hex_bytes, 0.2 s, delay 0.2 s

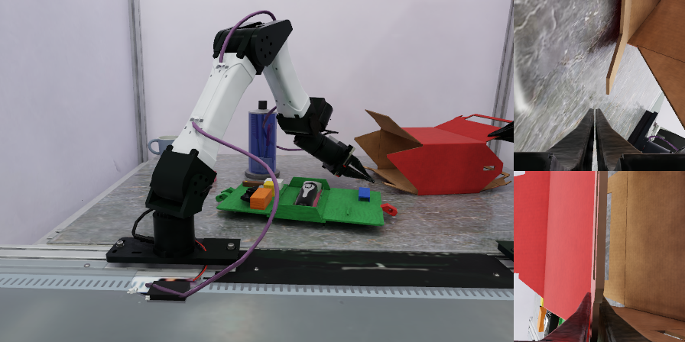R 574 160 922, -65 22 72, 38 93 5, 2. L 270 264 898, 84 54 8, 53 -84 4, 0. Camera 300, 0 26 96, 100 0 0

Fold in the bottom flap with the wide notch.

803804808800800800FFF8058087FF7F77FE7FAFFF
